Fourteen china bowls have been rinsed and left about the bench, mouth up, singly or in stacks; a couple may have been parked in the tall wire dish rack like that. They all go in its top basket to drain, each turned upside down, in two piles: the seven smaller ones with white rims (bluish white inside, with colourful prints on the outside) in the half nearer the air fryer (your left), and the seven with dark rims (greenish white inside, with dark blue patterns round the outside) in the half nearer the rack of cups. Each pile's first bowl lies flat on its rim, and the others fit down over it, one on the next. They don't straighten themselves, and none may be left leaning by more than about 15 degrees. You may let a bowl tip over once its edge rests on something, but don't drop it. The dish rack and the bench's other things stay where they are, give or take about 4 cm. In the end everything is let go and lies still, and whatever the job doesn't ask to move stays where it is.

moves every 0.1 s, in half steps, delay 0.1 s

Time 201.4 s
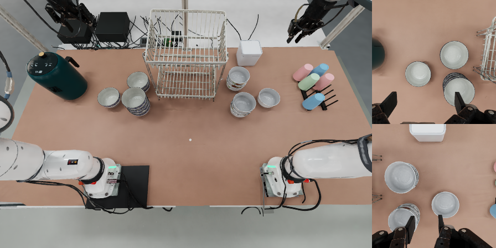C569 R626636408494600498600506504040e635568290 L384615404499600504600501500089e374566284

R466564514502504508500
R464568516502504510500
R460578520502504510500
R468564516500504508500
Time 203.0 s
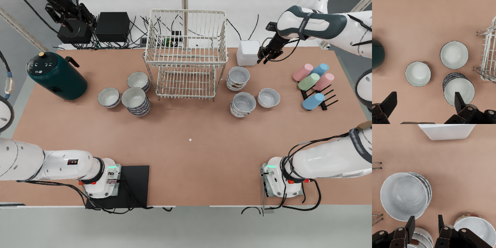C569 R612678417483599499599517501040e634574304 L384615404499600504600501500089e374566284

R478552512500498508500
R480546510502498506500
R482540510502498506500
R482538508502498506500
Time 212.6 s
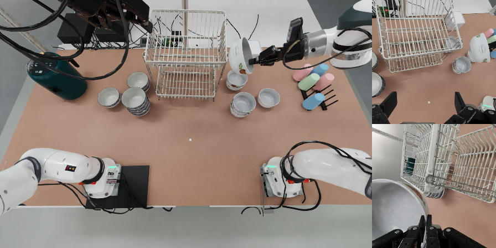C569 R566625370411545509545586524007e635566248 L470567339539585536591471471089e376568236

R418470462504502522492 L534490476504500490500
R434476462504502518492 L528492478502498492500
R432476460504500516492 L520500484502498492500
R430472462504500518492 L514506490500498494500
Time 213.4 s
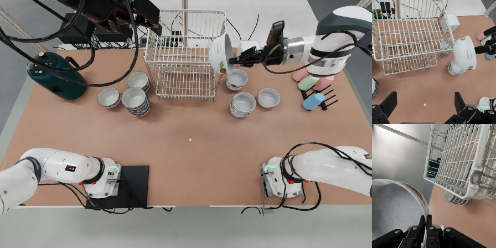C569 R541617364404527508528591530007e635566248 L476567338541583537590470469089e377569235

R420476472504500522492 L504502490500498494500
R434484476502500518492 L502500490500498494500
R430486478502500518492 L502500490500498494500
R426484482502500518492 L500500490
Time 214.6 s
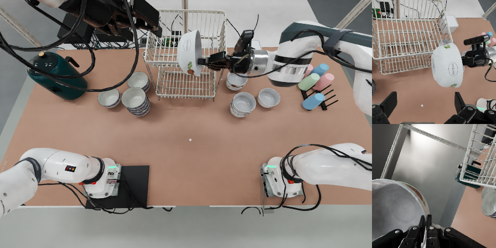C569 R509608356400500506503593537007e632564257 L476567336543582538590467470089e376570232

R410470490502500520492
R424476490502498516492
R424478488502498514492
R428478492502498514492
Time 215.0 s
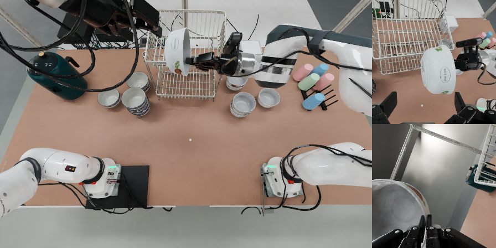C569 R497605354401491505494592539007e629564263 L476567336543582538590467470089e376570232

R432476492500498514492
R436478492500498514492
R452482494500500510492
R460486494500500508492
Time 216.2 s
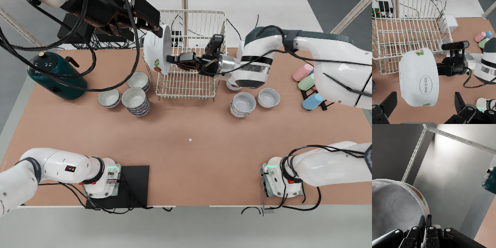C569 R480601353402479504482589541007e623565274 L476568337543582538589467470089e376569233

R488492490
R492492492
R494492492
R494492492
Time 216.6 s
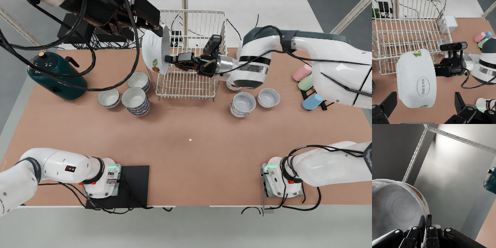C569 R480600353402478504482589541007e622566275 L476567337543582538589467470089e376569233

R494494492
R496494492
R498496496
hold
hold
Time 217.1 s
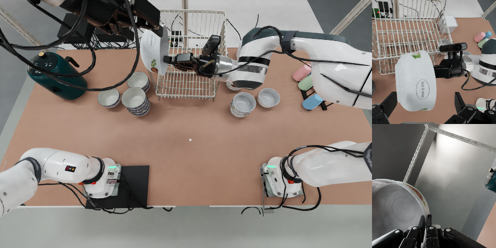C569 R479600351403478503481589541007e622566275 L476567337543582538589467470089e376569233

R504500502
hold
hold
hold
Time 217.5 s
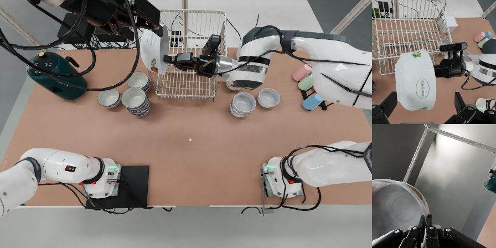C569 R479600352403478504481589541007e622566275 L476567337543582538589467470089e376569233

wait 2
L496504504
L494508508
L492514512500500498500
L490520518
L490526520
L492530522
L496524518
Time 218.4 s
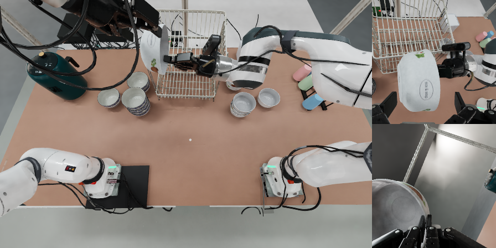C569 R479600352403478504481589541007e622566275 L475569338542583537590467471089e376569233

L500522516
L502520514
L504518512504502496500
L504518512504502496500
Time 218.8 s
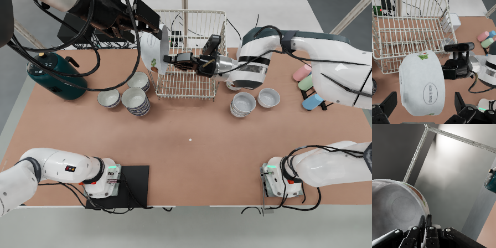C569 R479600352403478504481589541007e622566275 L475572340542583537590467471089e376569233

L506520510504504496500
L506520508502504496500
L506518508
L506514506
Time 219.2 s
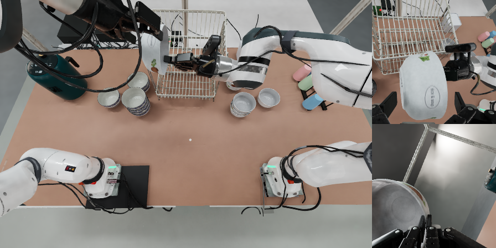C569 R479600352403478504481589541007e622566275 L475574341542583537590467471089e376569233

L506510504504502496500
L506506504504502496500
L506506502504502496500
L504506500
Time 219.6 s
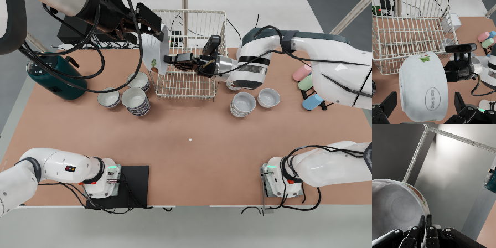C569 R479600352403478504481589541007e622566275 L476574342543582537590466471089e376569233

L500506500
L496502498
L494500496
L494498496
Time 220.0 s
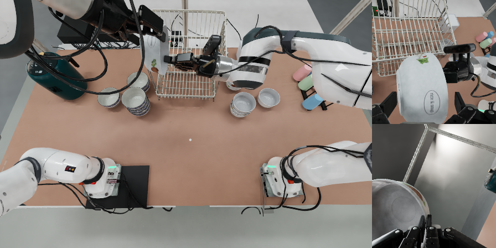C569 R479600352403478504481589541007e622565274 L476576342544582537589466470089e375569233

L494498496
L494498496
L496498498
hold
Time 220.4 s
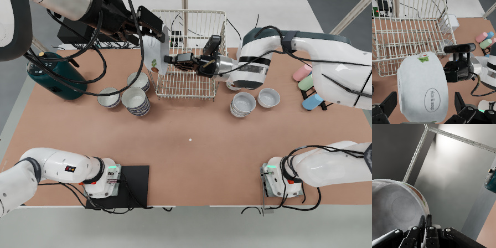C569 R479600352403478504481589541007e623565274 L476575341544582538589466470089e375570232

hold
hold
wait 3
L500500502500500500460
L500500502500500500460
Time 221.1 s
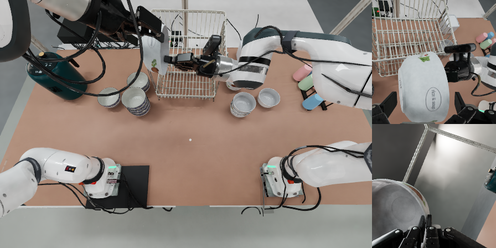C569 R479600352403478504481589541007e623565274 L476575341544581538589466470088e375570232

L500500502500500500460
L500500502500500500460
L500500502500500500460
L500500502500500500460
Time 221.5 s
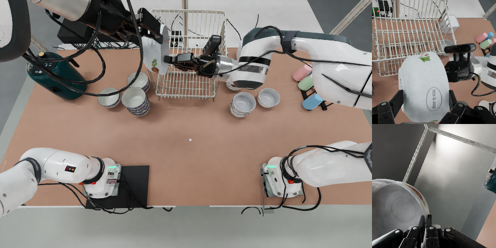C569 R479600352403478504481589541007e623565274 L476575341544581538589466470073e375570232

hold
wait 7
R500498500500500502533
R500498500500500502533
R500498500500500502533
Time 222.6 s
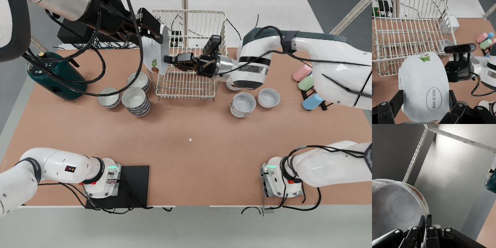C569 R479599352403477504481589541012e623565274 L476575341544581538589466470073e375570232

R500506500500500498522
R500508502500500498510 L502492500
R500508502 L504492500
R500508502 L504492500
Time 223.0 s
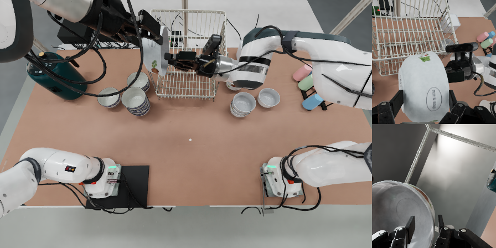C569 R479598351403476504480589540040e623565274 L475576342544582538589466470073e375570232

R498508502 L504492500
R498508500 L504492500
R498508500 L502494498
R498508500 L502496498
R498508500
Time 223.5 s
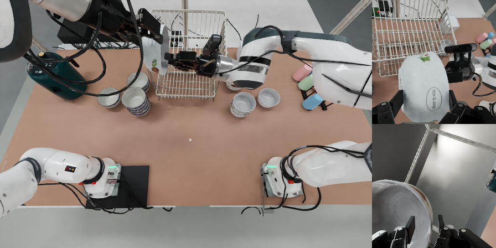C569 R479599352403476504480589540040e623565274 L476575342544581538589466470073e375570232

R510510498 L496500500
R522510498 L490500502
R550514498 L480500500498504504490
R574514496 L470498498496506506490
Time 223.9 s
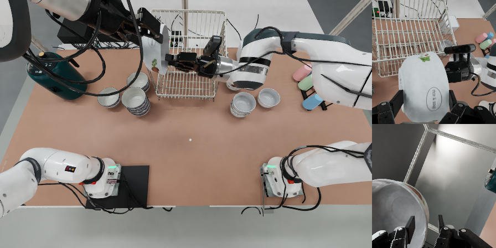C569 R480601352403477505481590540040e623565273 L475575342544581538589466469073e375570232

R596516494502498494500 L462498490494510510490
R608516490500498490500 L458496484490514514490
R604512488498500488500 L462496480490516516490
R602512486496500484500 L466496480488520518490
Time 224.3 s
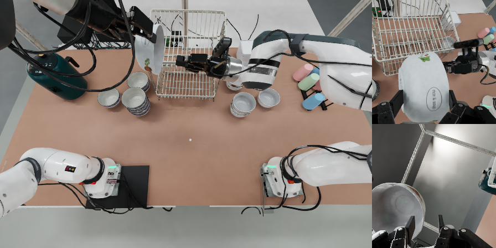C569 R491605355402480506484591539040e626565270 L470574341542584535589469466073e374570232

R602516486496502480500 L470498484488522520490
R602520492494502478500 L472498488488524524490
R582516494496502482500 L478500496490520520490
R582518498494504480500 L478502502492520522490
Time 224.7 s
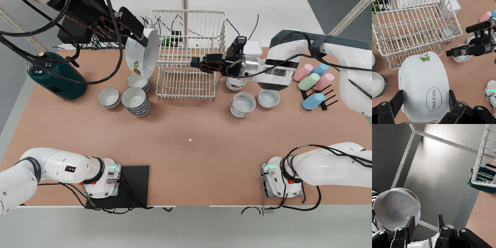C569 R505608356401489508493593537040e631564261 L466573338539588527587474458073e374569235

R584522500494504476500 L478506506492520526490
R592528504492504472500 L474508504492522528490
R578518502494504476500 L480506504492518524490
R580516504494504476500 L482506510494520524490
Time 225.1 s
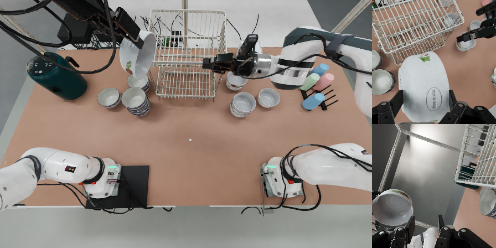C569 R516612358401501510505594533040e634565254 L463573338533592520584481450073e375567241

R582520502492504474500 L482508514496520528490
R590526506490506472500 L480510516496522530490
R576518504494504478500 L484510514498518526490
R578518504494504478500 L488512518498520526490
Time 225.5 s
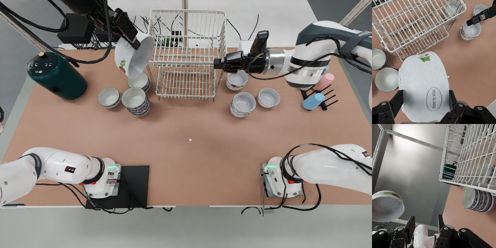C569 R528616360402515512518594528040e635566248 L460574339526595516580488442073e377565247

R580522502492504474500 L488514522500520528490
R590526506490506472500 L488516524500522530490
R574518504494504478500 L492512522500518526490
R576520504494506476500 L494514526500518526490
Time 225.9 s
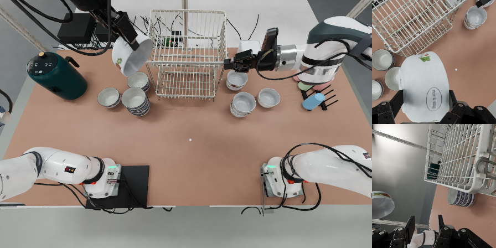C569 R541620363405529514532592523040e636567244 L459576341516598513574497433073e379564254

R578526504492504474500 L494516530502520528490
R586532508490504472500 L492520534504524530490
R568522506494504478500 L494516528502518526490
R564526512494502480500 L498518532504518526490
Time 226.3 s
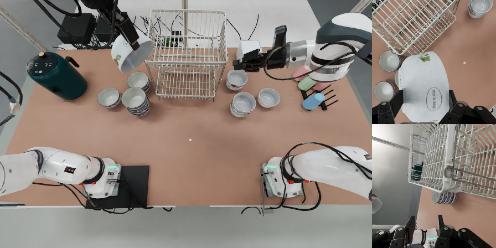C569 R551625366410540516543588518040e636567242 L458578345509599513567504426073e381564260

R562532516492502478500 L498520538506520526490
R568542522490502474500 L498522544508524528490
R550528520492500480500 L500518534506518524490
R542534530492500482500 L502520538508518522490
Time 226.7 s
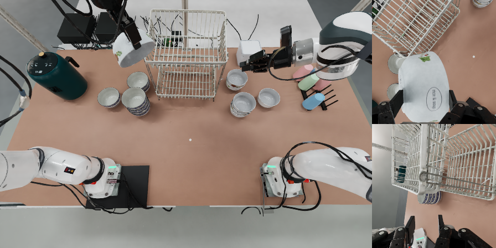C569 R562632369417553518555583513040e635567243 L458581351500599516557513419073e383564265

R538544540490500480500 L504522544510520522490
R542558552488500478500 L504526552514524524490
R532550550490500482500 L506522544514520520490
R532556558490500480500 L512526552516520518490
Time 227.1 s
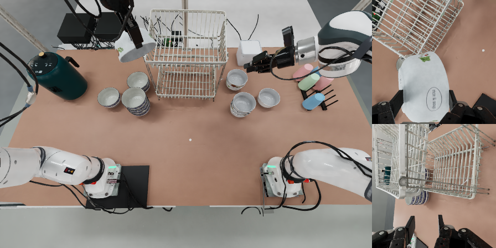C569 R569638373422561517563578509040e633566246 L458584357494598519547520414073e384564269

R534560560490500478500 L514530558518522516490
R538566564490500476500 L514536566522524518490
R528552554490500480500 L510534554518520516490
R528554556490500480500 L512538556520520516490
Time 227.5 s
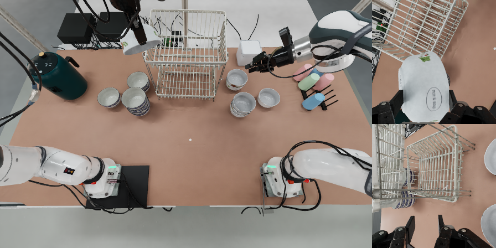C569 R574646379429568517570572505040e633565253 L460586364493596526537526411073e385564271

R532558558490500478500 L514540562522522514490
R538566564490502476500 L518544572526524514490
R528554554492500482500 L512540558522520514490
R530556556490500482500 L510542562522520514490
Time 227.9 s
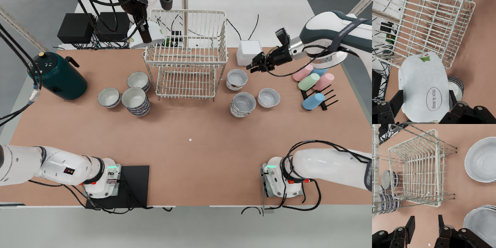C569 R581655386438577515578563500040e632564263 L464592374494593536526536410073e385564271

R532560558490500480500 L512542568522522512490
R538566564490502476500 L516544578524524512490
R528556556490502482500 L512538564520520510490
R528558556490500482500 L514542566520520510490
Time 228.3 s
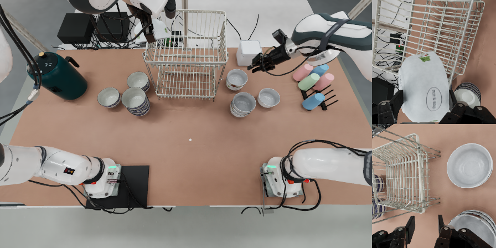C569 R586662392445582514583556497040e632564271 L466597383496590543516543411073e385564272

R532562558490500480500 L518542570522520510490
R540568564490502476500 L522546580524522510490
R528556554492502482500 L518540564520518510490
R528560556490500482500 L522542566520518508490
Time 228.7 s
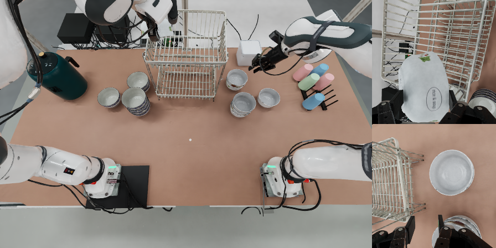C569 R592671398455588512588546493040e632565280 L469602393500586551508551414073e385565274

R532562558490500480500 L524542570520520508490
R538568564490502478500 L528544578522522506490
R530558556490502484500 L524540564518518506490
R528564556490502484500 L524546560520518506490
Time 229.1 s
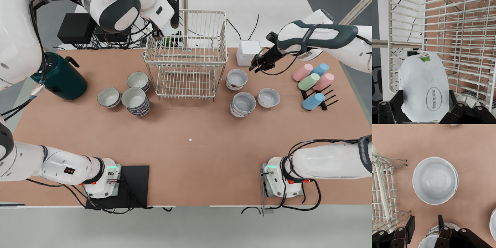C569 R599680405465593509593536489040e633568291 L473608405505581558499558418073e386566279

R532570556490500482500 L526548558522518506490
R536574558490502480500 L528550556524518506490
R524558546492500486500 L524542538518514506490
R514558540494500490500 L520544528518510504490
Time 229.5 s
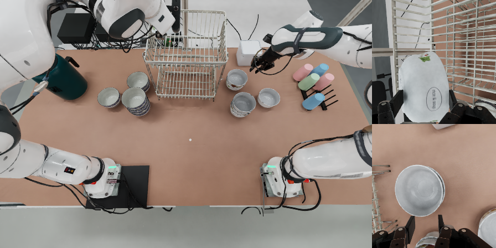C569 R604688410473596506595528486040e634571299 L475613413509577564494564423072e387567283

R508554534496498490500 L518540518520508504490
R506552528496498490500 L518540512522506502490
R504548524496498492500 L516540506518504500490
R502540522496498494500 L516534502514502500490
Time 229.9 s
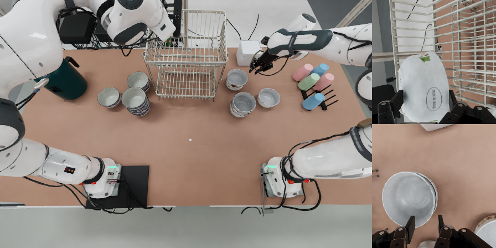C569 R606695414476597505596524484040e634574305 L476618418511572569490570429072e387567286

R500536518498498494500 L514530498514502500490
R498532516498498494500 L512524496514500500490
R494530512 L512524492514500498490
R494530510 L512526490512500498490
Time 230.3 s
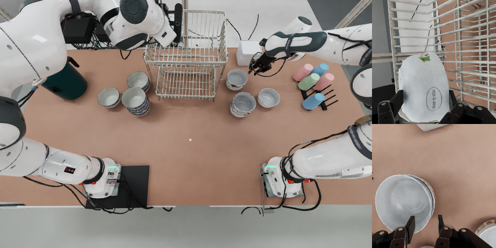C569 R607699415478597504596523484040e634576308 L476622419511568572490573433072e387567286

R494530510 L512526488512502498490
R496530510 L512526488510502500490
R496526510 L512520488508502500490
R496520510 L512514488506502500490
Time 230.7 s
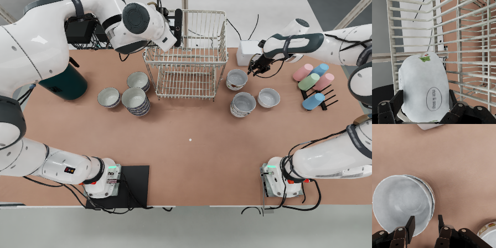C569 R606701415478597504596522484040e634577309 L476625419511565575490576435072e387567286

R496516510 L514508488506502500490
R498512508 L514506488506502500490
R498512508 L514506488506502500490
R498512508 L514508488
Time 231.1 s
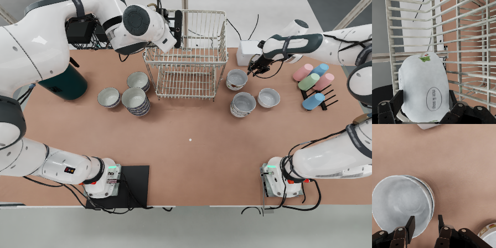C569 R606702416478598504596522484040e634577310 L476625419511565575490576436072e387567286

R496510508 L512508488
R496508506 L510506488
R498506504 L506502492
L502498496
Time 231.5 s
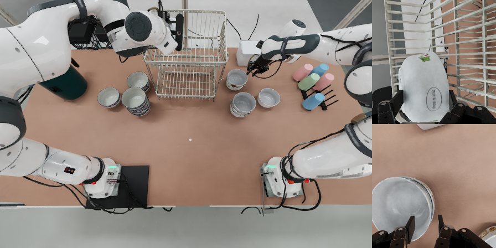C569 R606703417480598504597521485040e634578311 L478626418512564576490577437072e387567286

R502498496 L498496500
R502496494 L494496502
R500494494 L494496502
R500494494 L496496500
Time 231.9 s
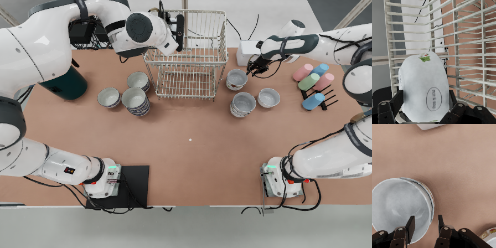C569 R606704417480598504597521485040e634579312 L478626418512563576490577437072e387567286

R500496496 L498496498
R500496496 L500496498
R500496496 L500496498
R500496496
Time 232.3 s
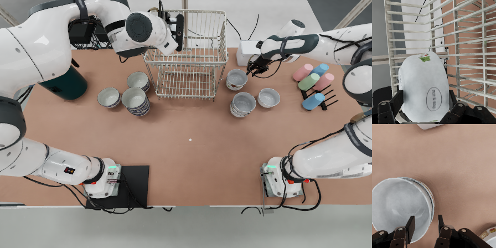C569 R606704417480598503597521485040e634579312 L478626418512563576490577437072e387567286

R500496496
R500496496
R500496496
R500496496
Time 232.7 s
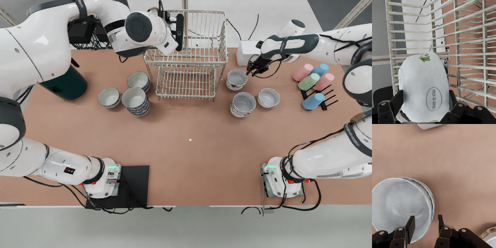C569 R606704417480598503597521485040e634579312 L478625418512563577490578438072e387567286

R500498496
R500500496
R500500496
R500502496
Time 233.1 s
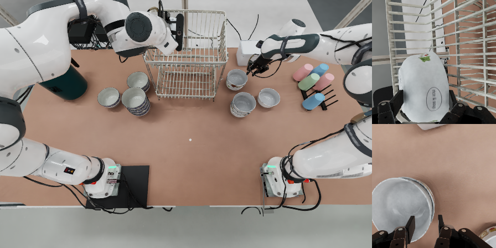C569 R606703417480598503597521485040e634579312 L478626418512563577490578438072e387567286

R500502496
R500514498 L500508502502500500490
R498524502 L498516504504500500490
R496536504 L500522506506500498490
R494542510 L502526508506500496490
R492546516 L504526508506500496490
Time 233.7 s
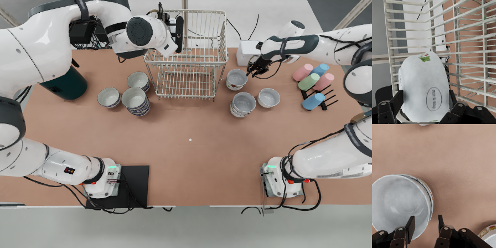C569 R606705415480598502597520485040e634579312 L477627418511561578489579440072e387567286

R490546518 L506524508
R490544520 L510520508
R490540520 L512520508
R492538520 L512518508
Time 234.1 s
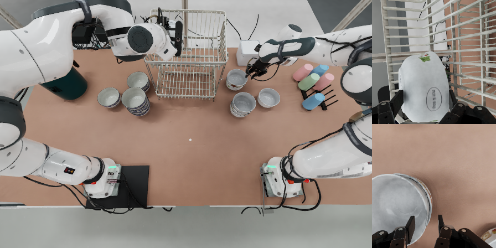C569 R606709415480598502597520484040e633580314 L476630418511559580490580441072e387567286

R492536520 L514520510
R492536520 L514522510
R492530520 L514518510
R492524518 L514516510
